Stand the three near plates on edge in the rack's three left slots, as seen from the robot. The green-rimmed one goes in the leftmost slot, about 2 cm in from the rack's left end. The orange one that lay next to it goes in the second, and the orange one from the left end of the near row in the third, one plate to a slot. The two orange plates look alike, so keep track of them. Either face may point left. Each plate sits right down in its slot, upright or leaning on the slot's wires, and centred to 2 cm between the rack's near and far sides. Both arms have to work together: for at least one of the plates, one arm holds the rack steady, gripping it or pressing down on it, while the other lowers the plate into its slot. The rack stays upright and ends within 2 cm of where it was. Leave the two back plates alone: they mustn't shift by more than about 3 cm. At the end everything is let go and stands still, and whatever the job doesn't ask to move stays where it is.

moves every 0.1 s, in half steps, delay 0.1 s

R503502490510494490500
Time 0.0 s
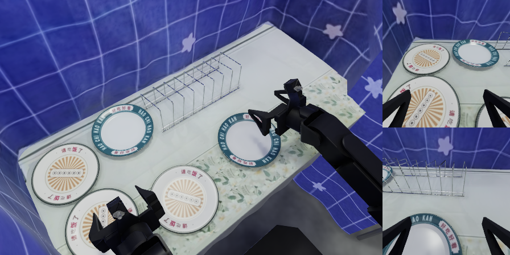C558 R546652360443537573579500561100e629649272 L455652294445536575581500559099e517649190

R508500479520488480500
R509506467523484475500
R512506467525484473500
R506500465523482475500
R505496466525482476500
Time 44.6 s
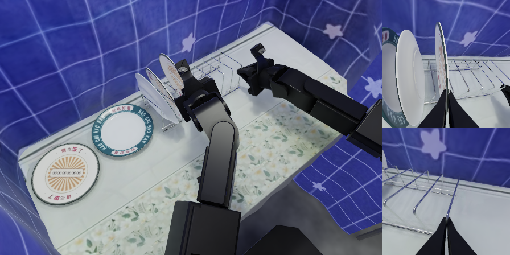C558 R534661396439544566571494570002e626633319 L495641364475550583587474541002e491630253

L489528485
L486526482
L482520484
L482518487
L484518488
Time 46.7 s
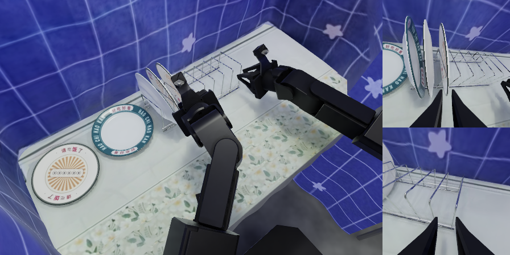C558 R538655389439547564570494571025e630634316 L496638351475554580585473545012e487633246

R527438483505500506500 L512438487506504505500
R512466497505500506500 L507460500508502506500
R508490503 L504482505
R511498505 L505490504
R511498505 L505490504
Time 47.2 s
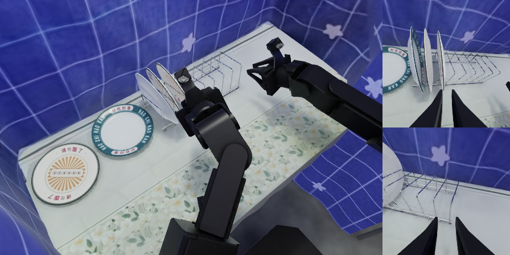C558 R540648386437544564569494572025e636633314 L497631349475552582586472543012e485632245

R511500505 L505490504
R508500503 L505490504
R505498504 L502490504
R503498502 L502492504
R503498502 L502496501
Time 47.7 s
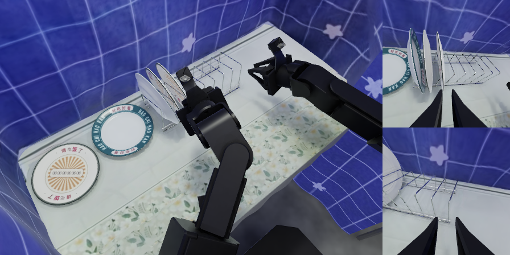C558 R541648387438544565570494571025e636633314 L497631349475551582586474543012e485631245

hold
hold
hold
hold
hold
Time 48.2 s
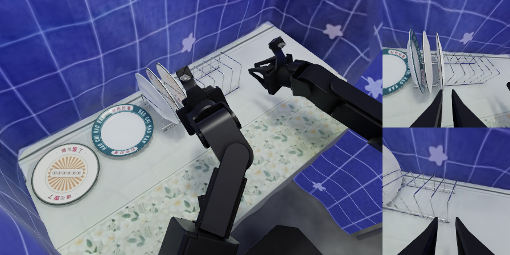C558 R542648387438543565570494571025e637633314 L497630349475551582586474543012e484631245

hold
hold
hold
hold
hold
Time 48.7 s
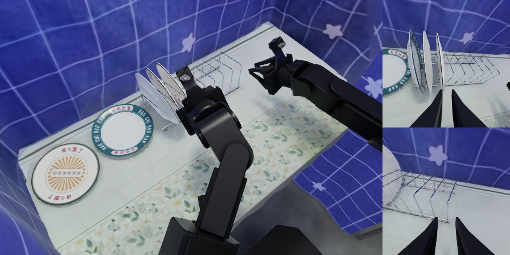C558 R542648387438543565570494571025e637633314 L497630349475551582586474543012e484631245

hold
hold
hold
hold
hold
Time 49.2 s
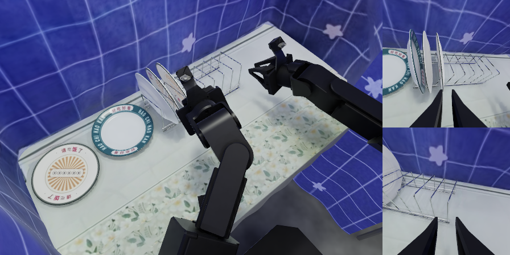C558 R542648387438543565570494571025e637633314 L497630349475551582586474543012e484631245

done
